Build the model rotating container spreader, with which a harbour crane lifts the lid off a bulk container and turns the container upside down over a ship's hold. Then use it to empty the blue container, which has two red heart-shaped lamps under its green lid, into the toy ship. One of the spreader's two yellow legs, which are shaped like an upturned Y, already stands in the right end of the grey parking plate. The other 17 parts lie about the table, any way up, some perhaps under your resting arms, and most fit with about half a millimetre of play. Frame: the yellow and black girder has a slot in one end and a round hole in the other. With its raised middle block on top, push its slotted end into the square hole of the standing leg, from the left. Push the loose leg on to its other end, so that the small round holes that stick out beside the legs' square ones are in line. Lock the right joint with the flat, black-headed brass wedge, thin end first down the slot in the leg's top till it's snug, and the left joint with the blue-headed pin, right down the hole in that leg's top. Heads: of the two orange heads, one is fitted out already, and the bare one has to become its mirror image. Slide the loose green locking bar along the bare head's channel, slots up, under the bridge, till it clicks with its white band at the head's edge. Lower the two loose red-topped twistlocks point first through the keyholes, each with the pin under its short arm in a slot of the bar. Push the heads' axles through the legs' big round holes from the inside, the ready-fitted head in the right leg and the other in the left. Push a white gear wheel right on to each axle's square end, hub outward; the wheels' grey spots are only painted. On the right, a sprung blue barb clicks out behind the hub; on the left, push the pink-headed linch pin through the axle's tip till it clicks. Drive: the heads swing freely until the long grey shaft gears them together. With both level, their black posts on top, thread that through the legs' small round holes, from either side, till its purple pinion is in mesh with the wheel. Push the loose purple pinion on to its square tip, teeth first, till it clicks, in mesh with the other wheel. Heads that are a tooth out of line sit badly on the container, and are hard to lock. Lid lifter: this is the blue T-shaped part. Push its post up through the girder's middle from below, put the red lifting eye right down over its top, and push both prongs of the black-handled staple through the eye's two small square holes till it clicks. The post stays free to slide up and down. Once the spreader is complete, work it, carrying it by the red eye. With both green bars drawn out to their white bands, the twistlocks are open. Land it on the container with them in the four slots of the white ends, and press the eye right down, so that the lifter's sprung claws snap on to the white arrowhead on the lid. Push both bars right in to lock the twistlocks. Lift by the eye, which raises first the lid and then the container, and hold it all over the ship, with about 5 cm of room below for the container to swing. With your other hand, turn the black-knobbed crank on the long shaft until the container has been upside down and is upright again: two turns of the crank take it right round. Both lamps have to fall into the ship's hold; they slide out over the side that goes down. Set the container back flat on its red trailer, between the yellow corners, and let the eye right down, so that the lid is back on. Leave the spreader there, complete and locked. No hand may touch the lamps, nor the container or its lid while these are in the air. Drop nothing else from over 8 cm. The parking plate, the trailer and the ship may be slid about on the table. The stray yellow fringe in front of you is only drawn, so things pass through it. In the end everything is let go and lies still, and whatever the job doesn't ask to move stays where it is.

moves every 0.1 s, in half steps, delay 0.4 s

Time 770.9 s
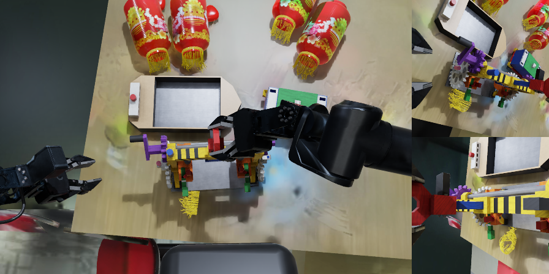C577 R498710299430571497506502400050e608661262 L434721284562574525537500407036e369629209

R495464507
R495464507
R495466507
R495466507
R495466507
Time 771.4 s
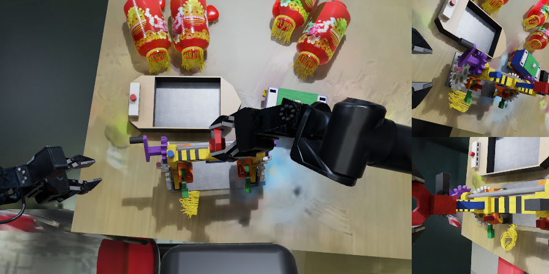C577 R499708298431572496506501400050e609660263 L434721284562574525537500407036e369629209

R493472507
R493478507
R495482505
R495482505
R495482505
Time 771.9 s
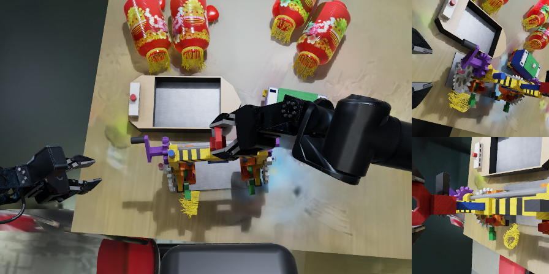C577 R499704299431572496506500400050e609658263 L434721284562574525537500407036e369629209

R495482507
R495482507
R495486505
R495488505
R497488505
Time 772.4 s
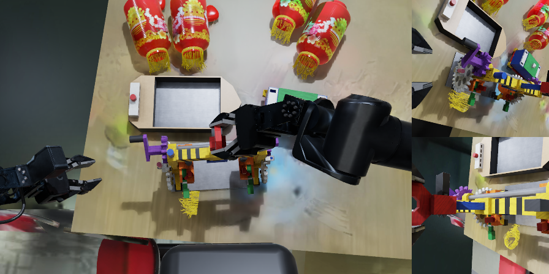C577 R499703299431572496506501400050e609658263 L434721284562574525537500407036e369629209

R497488505
R497488505
R495488505
R495488505
R496490503
R496492503
R496492503
R496492503
R496492503
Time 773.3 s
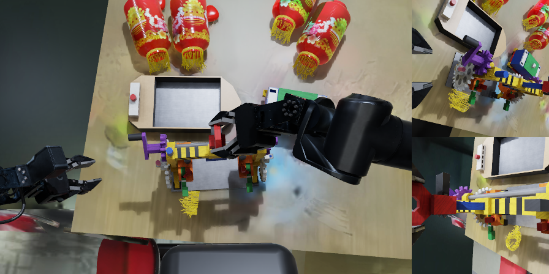C577 R498702299430572497506502400050e609658263 L434721284562574525537500407036e369629209

R496492503
R498494502
R498496502
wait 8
R502488500
R504476501
R507470505
R507476505
R512478508500504500490
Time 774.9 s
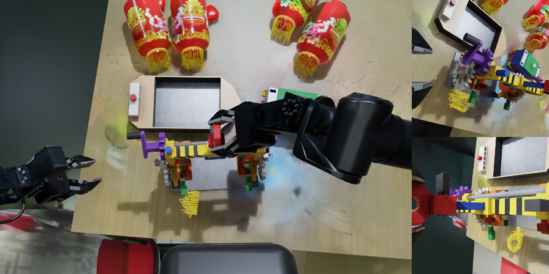C577 R498701299430571497507502400050e609657263 L434721284562574525537500407036e369629209

R516478509
R519478513
R519478515
R521478516502504500490
R521478514
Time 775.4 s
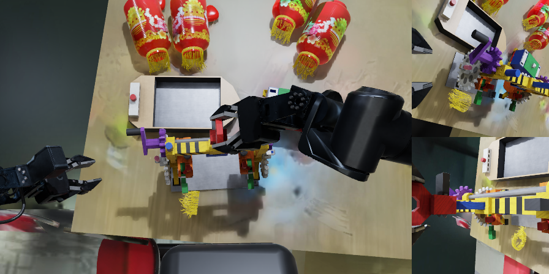C577 R499695300429571497506502400050e609655263 L434721284562574525537500407036e369629209

R521478512500504500490
R514486509
R514488511
R519488513500504498490
R524482518
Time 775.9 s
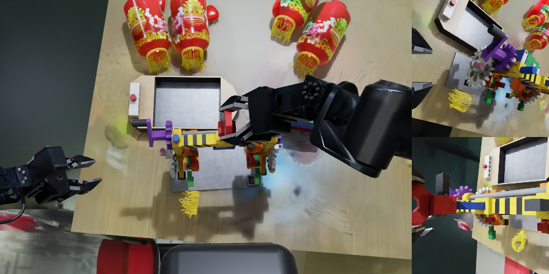C577 R504689303429571499505503400050e611652262 L434721284562574525537500407036e369629209

R524482518
R524482518500504500490
R524482518500506500490
R524480518
R516488511
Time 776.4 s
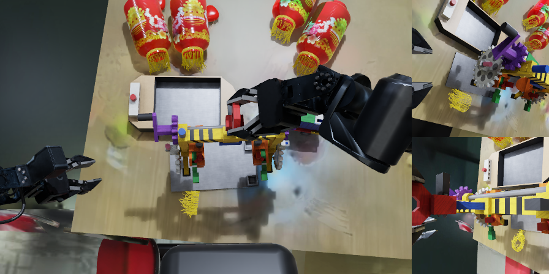C577 R507685305429571499503502400050e613650261 L434721284562574525537500407036e369629209

R517492513
R523492514500504500490
R526488519
R528488519502506500490
R526486519
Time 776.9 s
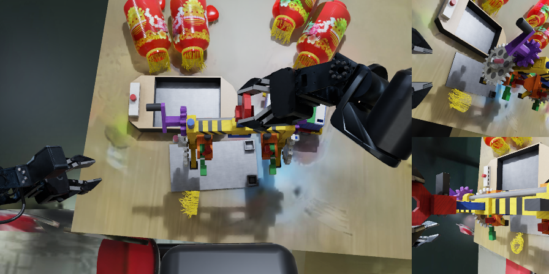C577 R512681308429571500501502400050e614648259 L434721284562574525537500407036e369629209

R526488519500504498490
R526488519
R519492513500504500490
R519496515
R523496516500504500490
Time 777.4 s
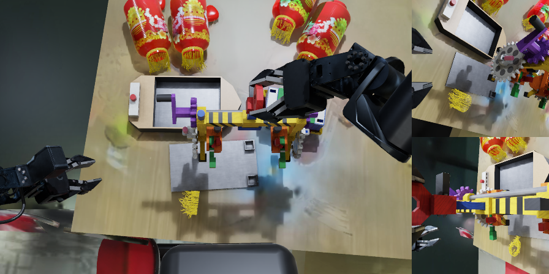C577 R517679312429571503499502400050e616647257 L434721284562574525537500407036e369629209

R528496519
R530496519500506498490
R530496519500506498490
R530496519
R528496519500504500490
